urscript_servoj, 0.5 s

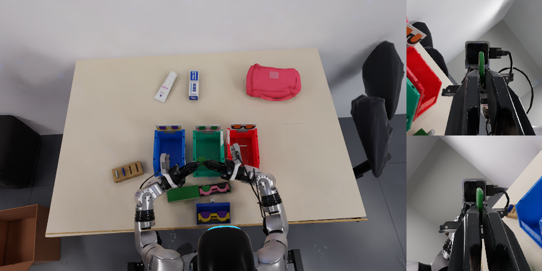R joints -47 -25 8 11 82 53 35, 313 33 186, 22 95 21, 63 3 -78, 3. L joints -31 26 8 3 -80 55 -37, 309 61 185, 43 -85 31, -63 -4 77, 6. Camera 33 38 1035, 41 0 -91, 0 -100 0
servoj([-0.8118, -0.4422, 0.1463, 0.1946, 1.4349, 0.9252, 0.6114]) # right
rq_move(245) # right
servoj([-0.5387, 0.4621, 0.1446, 0.0473, -1.3931, 0.9640, -0.6411]) # left
rq_move(235) # left

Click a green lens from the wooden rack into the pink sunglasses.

servoj([-0.8095, -0.4435, 0.1464, 0.1938, 1.4352, 0.9258, 0.6163]) # right
rq_move(255) # right
servoj([-0.5387, 0.4621, 0.1438, 0.0442, -1.3932, 0.9677, -0.6413]) # left
rq_move(210) # left
